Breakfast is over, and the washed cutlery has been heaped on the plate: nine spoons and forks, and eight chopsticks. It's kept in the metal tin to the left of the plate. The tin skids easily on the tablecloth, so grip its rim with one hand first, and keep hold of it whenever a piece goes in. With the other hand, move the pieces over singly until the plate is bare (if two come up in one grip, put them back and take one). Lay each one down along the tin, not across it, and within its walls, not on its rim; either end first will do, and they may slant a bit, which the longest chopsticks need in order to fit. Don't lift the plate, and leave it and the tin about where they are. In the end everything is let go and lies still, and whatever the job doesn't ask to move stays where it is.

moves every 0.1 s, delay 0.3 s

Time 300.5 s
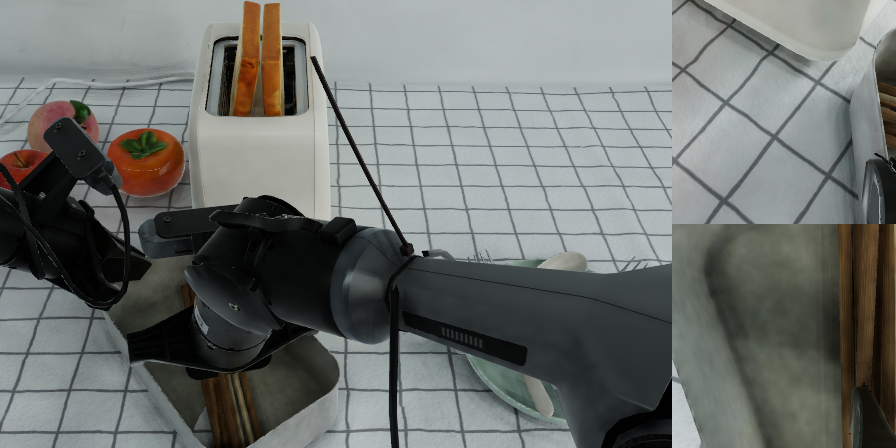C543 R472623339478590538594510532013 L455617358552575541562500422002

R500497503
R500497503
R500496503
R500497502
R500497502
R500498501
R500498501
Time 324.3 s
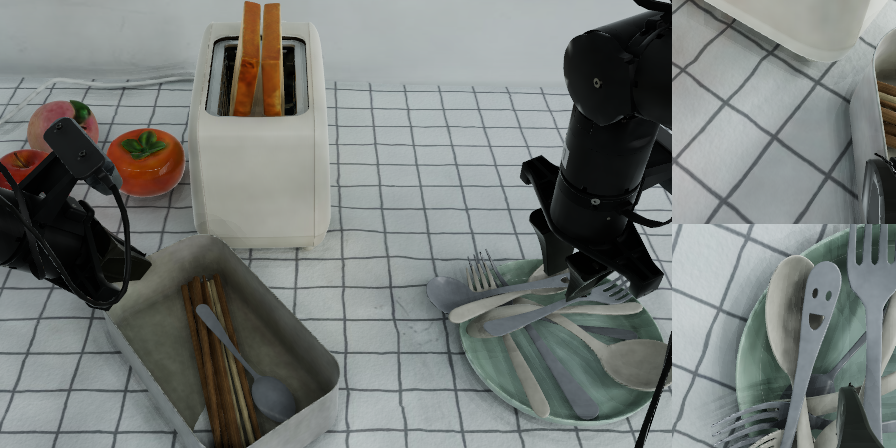C543 R548612352513599508545501411025 L455617358552575541562499422002

R502508500
R502509500
R502510501
R502509501
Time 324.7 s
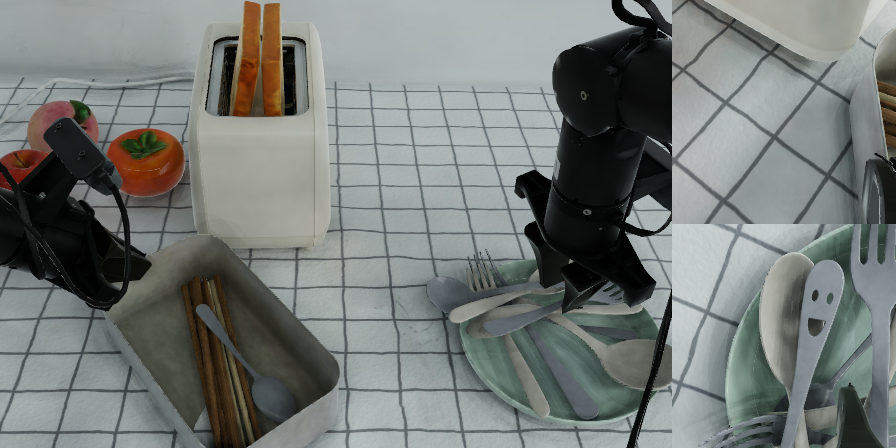C543 R548615352513599505545499411025 L455617358552575541562499422002

R502506501
R502504501
R502503501
R502503501
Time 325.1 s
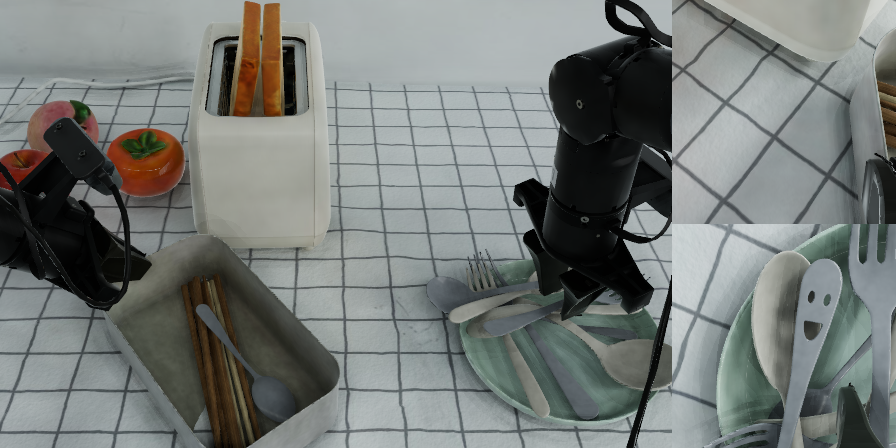C543 R548617352514599504545497411025 L455617358552575541562499422002

R503503501
R502503501
R502502501
R501502501
R501502501
R502502501
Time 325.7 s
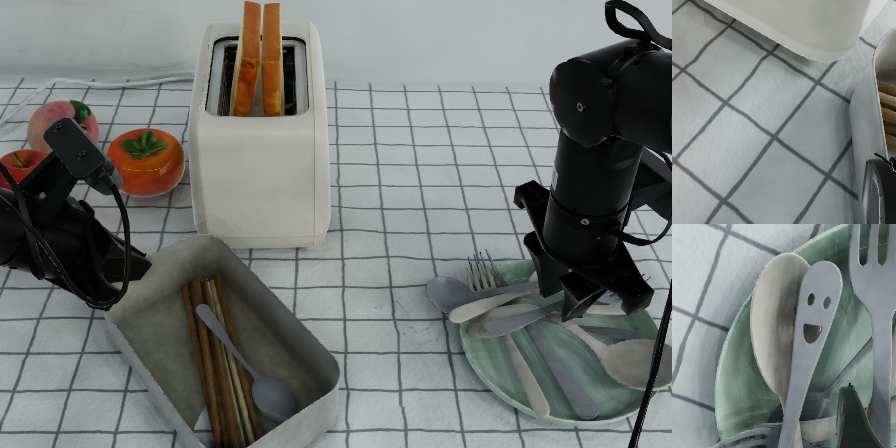C543 R549617352514599504545497411025 L455617358552575541562499422002

R502502501
R501502501
hold
R501501501
R501501500
hold
R501502501
R501501501
hold
hold
R501501501
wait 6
R501501500500500500475
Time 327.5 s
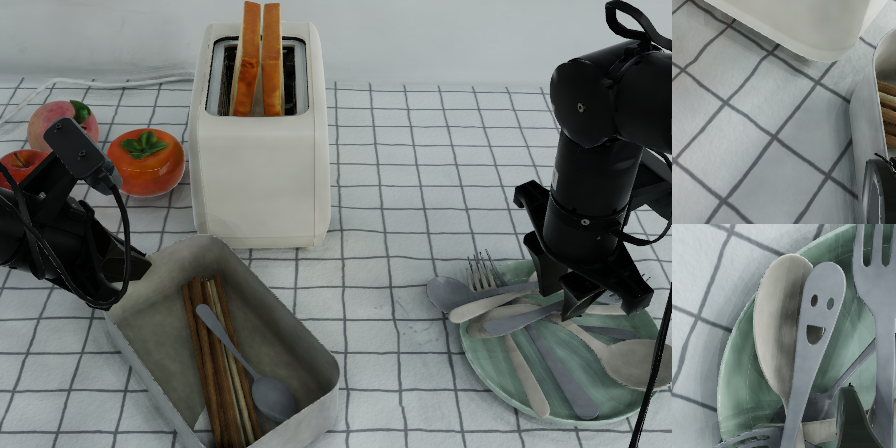C543 R549617352513599504545498411025 L455617358552575541562499422002

R501501500500500500475
R501500500500500500488
R500500500500500500493
R500500500500500500493
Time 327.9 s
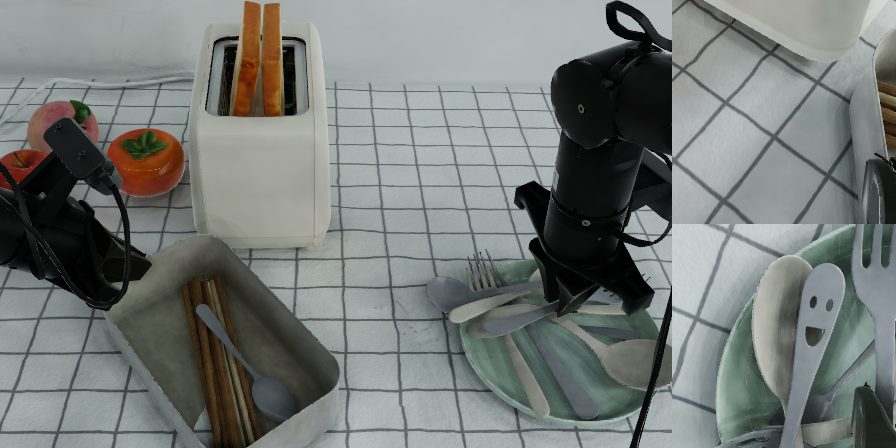C543 R549618352513599504545498411008 L455617358552575541562499422002

R500500500500500500493
R501490500502500501493
R501481500503500501493
R502466498509500502493
R502453496515499504493
R501459496515484502493
R500470498513469498493
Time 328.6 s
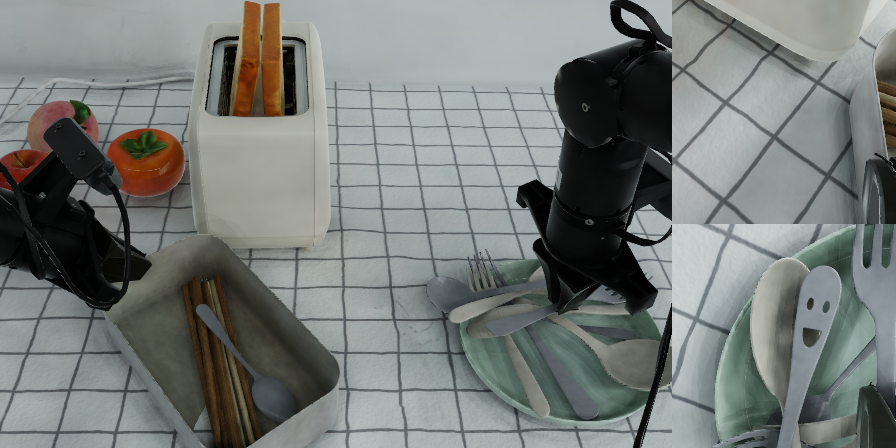C543 R549615351513599506545499411008 L455617358552575541562499422002

R500481498510457495493
R500486497509453493493
R501486496509452493493
R500486496509452494493
